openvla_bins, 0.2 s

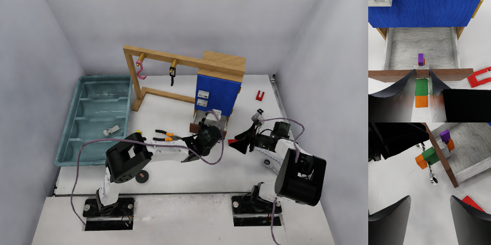R 227 81 939, -87 -25 43, 50 -44 75, 59. L 114 21 955, 25 -59 76, 96 24 -14, 20. Camera 942, 1 -53 -85

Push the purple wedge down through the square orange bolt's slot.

128 128 128 128 128 128 164 128 127 127 128 128 128 56
